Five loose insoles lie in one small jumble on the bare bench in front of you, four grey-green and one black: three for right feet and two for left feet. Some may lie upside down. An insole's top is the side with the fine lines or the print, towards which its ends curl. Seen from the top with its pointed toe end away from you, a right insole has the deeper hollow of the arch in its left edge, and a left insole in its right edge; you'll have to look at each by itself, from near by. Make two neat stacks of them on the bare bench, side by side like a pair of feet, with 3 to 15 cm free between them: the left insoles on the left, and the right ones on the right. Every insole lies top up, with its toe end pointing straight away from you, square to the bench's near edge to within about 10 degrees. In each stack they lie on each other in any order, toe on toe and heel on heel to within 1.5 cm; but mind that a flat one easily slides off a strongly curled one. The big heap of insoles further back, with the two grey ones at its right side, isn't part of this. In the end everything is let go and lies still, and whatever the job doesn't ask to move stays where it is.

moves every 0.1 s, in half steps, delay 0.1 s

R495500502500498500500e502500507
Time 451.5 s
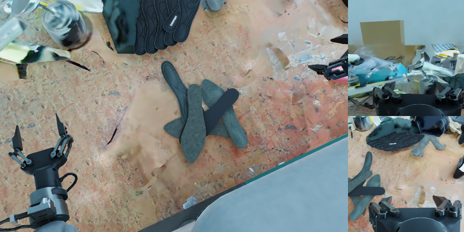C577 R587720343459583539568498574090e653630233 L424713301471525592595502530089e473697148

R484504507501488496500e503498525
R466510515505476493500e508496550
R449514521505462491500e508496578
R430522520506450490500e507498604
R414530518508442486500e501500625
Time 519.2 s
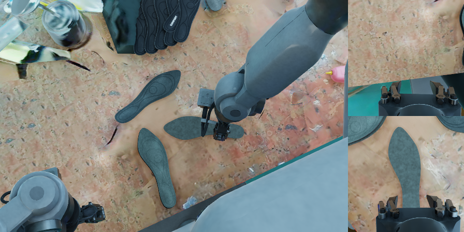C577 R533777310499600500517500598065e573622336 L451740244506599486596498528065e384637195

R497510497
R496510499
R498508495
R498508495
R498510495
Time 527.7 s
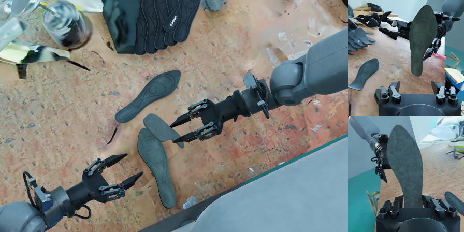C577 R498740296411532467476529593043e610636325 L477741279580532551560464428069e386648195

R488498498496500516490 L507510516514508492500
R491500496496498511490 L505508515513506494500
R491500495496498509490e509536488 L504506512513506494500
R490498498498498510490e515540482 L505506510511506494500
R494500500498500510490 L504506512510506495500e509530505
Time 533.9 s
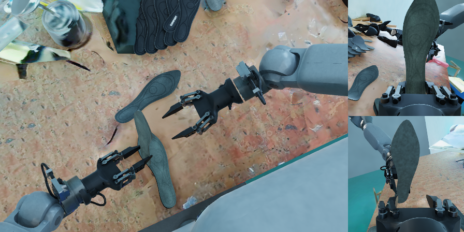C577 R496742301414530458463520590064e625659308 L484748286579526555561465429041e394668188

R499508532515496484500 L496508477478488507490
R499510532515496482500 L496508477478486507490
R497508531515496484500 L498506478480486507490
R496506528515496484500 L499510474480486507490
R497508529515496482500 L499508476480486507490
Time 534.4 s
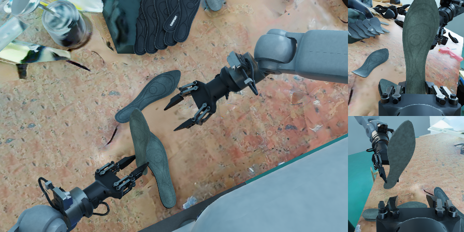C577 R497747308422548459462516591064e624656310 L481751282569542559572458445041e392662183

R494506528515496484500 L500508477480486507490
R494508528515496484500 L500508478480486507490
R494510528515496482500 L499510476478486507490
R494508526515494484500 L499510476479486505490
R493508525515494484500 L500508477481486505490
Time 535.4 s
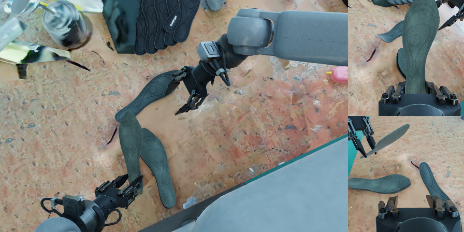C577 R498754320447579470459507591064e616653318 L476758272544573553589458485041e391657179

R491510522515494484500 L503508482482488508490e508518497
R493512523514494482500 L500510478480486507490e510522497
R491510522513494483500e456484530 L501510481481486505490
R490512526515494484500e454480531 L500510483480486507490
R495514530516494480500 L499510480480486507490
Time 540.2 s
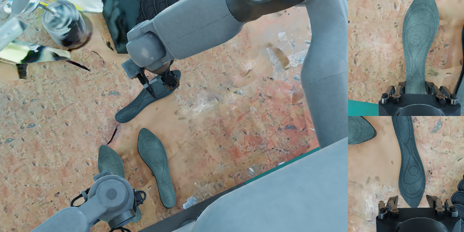C577 R495769344510599511445496583064e545623333 L471780254500600497586502552041e401683202

L497510501
L501508503
L501504503500500500526
L501502503500500500526
L499502502500500500521
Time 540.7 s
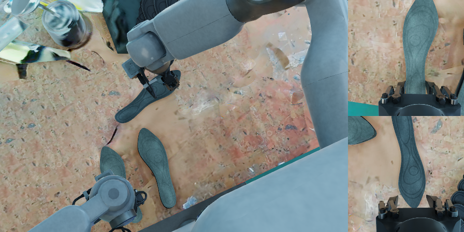C577 R495769344510599511445496583064e545623333 L471781253500600496586502552052e400682205

L500502500500500500505
hold
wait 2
L502482501
L502464501
L475448493e469456490
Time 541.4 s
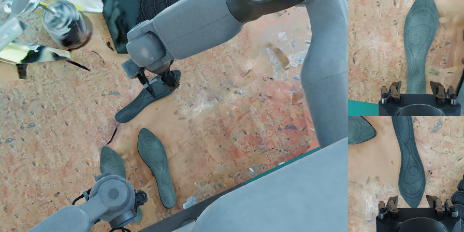C577 R495769344510599511445496583064e545623333 L471780253500600496586502552065e399680204

L447442482e457430468
L431442473
L437442474
L435442475
L435442475
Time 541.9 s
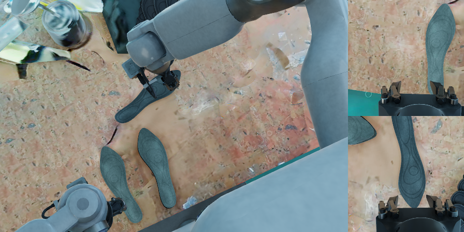C577 R495769344510599511445496583064e545623333 L457766247500600496586502552065e391665194

L435444473
L433444474
L458466486
L487488499
L504498501
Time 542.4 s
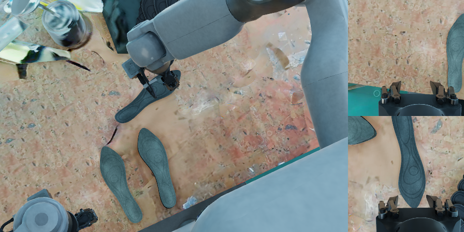C577 R495769344510599511445496583064e545623333 L443755241500600496585502552065e389647180

hold
hold
hold
R494510498500500500525
R491522496500500500525
R489530489499500502518
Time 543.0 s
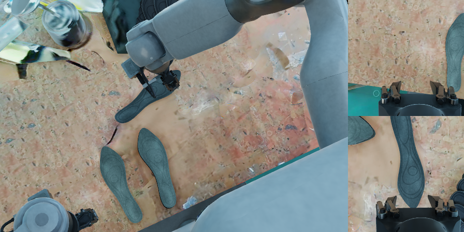C577 R495770345510599511445496583078e545624333 L443755241500600496586502552065e389647180

R488532487e469512492
R488530487e463510490
R493518495
R495522496
R497528497
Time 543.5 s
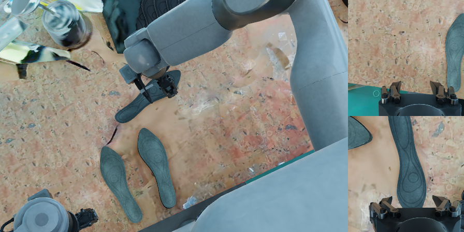C577 R492776343510599511445496583089e539627332 L443755241500600496586502552065e389647180

R500530496
R500518496e494514498 Le500502500
R501514498e494510498
R501516498
R501516498
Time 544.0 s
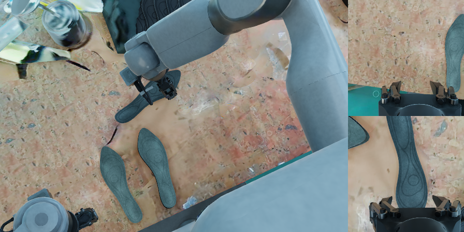C577 R492780343510599511445496583089e538630331 L443755241500600497586502552065e389648180

R500514496
R500508496500498500461
R501506496500498500461
R501504496500498500470
R502504494500500500480
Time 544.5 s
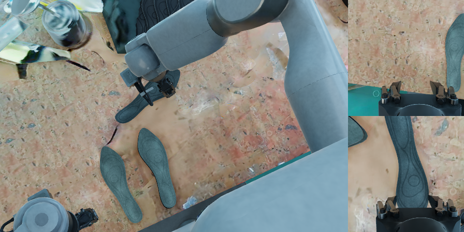C577 R492782344510599512445495583070e537632331 L443755241500600496586502552065e389648180

R502504494498500499480
R502502494498500499481
R500494496
R500486496
R501472496
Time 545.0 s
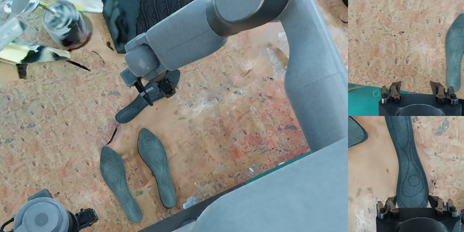C577 R492781343510599512445496583070e537630331 L443755241500600496586502552065e389648180

R500462496
R499440497
R496422499e506426496
R496410500e505414491
R499408504
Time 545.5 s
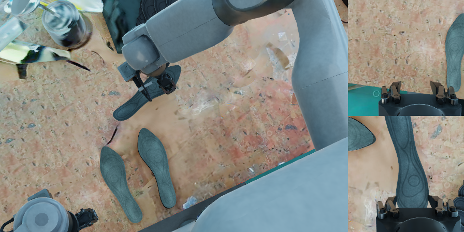C577 R493768343510599511445496584070e539621331 L443755241500600496586502552065e389648180

R499444502
R499480502
R500500494
R500500494
R500500494
R500500496
R500500496
hold
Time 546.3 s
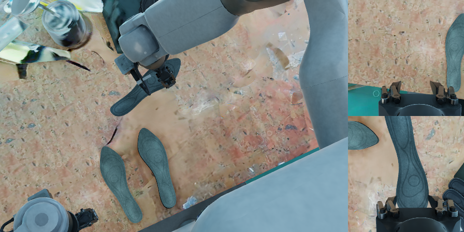C577 R492759343510599511445496583069e541612330 L443755241500600496586502552065e389648180

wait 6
R500502496500498500490e500502500
R495506485497492501490e501508503
R491514469496486500490e500516504
R485522449491480501490e500526506
R481528433489474502490e502534507
R477528420489468502490e503540508
R475528409488462504490e503546508
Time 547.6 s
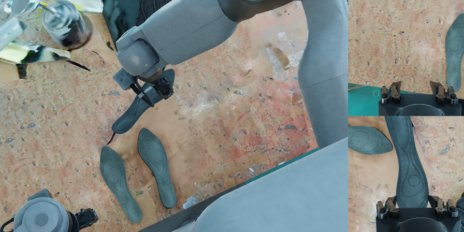C577 R489763334507599508431499573069e541616331 L443755241500600496586502552065e389648180

R470528400485460505490e505550508
R471526397487458506490e506556507
R469522396488456508490e509558505
R468516393488454508490e509560505
R465512401489454511490e510564502
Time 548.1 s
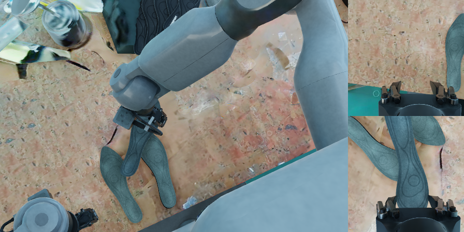C577 R481768311501600501409500541069e542629333 L443755241500600496586502552065e389648180

R461506406493456512490e513564501
R463500413497458514490e513564499
R458494420498458516490e514564497
R458490430500462517490e515562495
R458486443502466516490e514558492
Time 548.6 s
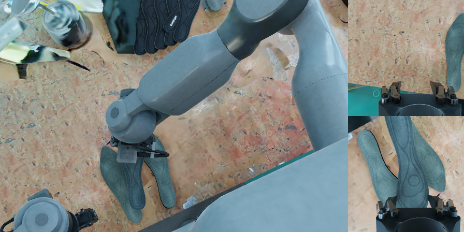C577 R470768292489599498401489503069e545643333 L443755241500600496586502552065e389648180

R457482451504470517490e514556492
R458478460506474517490e514552491
R461478468509478516490e512548490
R464478477508482514490e511542489
R470480482506486513490e510536491
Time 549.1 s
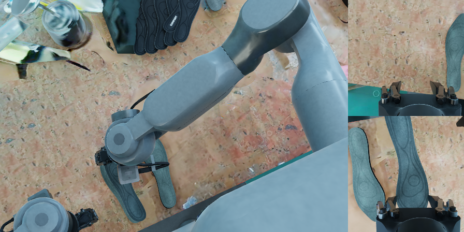C577 R459762284475597502406476478069e549655331 L443755241500600496586502552065e389648180

R476482491506490511490e509528493
R485488490504494506490e507522494
R490492492502496505490e502514494
R496498494e501506498
R500500496
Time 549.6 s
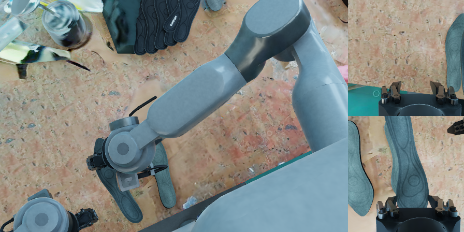C577 R454758282468595504409470470069e550660330 L443755241500600496586502552065e389648180

hold
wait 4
R501514498
R501526498
R502534501
R502534501
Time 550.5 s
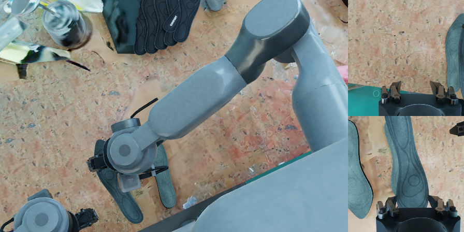C577 R454761282467594504410470470069e551662329 L443755241500600496586502552065e389648180

R502532501
R500524500e504528489
R500524500e507530488
R500528500
R501532503
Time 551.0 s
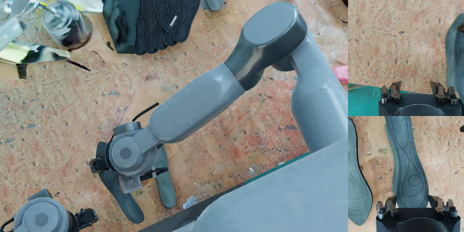C577 R454768282467594504410470470069e551667327 L443755241500600496586502552065e389648180

R501534503499500497490
R503528499
R502528501e504526489
R500530500e506528485
R502522501
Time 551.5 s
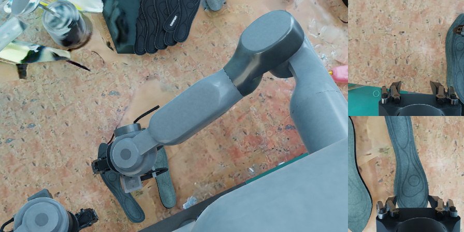C577 R454774282468595503410471469069e551671325 L443755241500600496586502552065e389648180

R501514503
R497512501
R499514502
R500512500
R500506500501500498521e505514493
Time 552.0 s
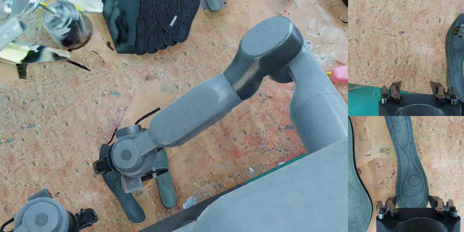C577 R454778282468595503409471470069e552674324 L443755241500600496586502552065e389648180

R500502500501500498521e505512493
R500500500500502500518
R500502504500502500505
hold
hold
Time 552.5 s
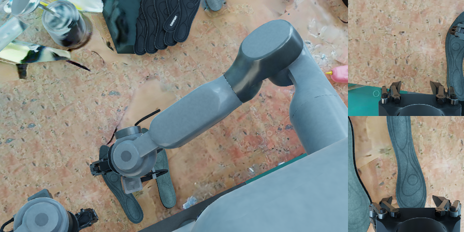C577 R455778282469595504409471470089e552675323 L443755241500600496586502552065e389648180

hold
R499484502
R499468502
R497440501
R497422503
R494406504
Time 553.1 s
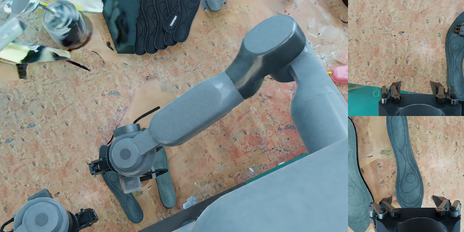C577 R455771281470595503409472471089e553672325 L443755241500600496586502552065e389648180

R494398504
R494434504
R494474504
R501498503
hold
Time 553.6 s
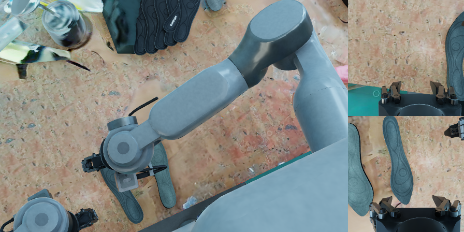C577 R454757282469595503409471470089e553666328 L443755241500600496586502552065e389648180

hold
hold
hold
hold
hold
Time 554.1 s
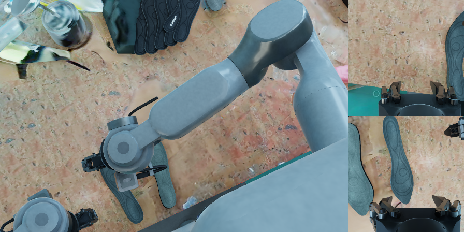C577 R454757282469595504409471470089e553666328 L443755241500600496586502552065e389648180

hold
hold
hold
hold
hold
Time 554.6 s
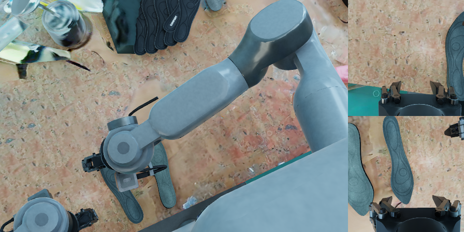C577 R454757282469595504409471470089e553666328 L443755241500600496586502552065e389648180

done
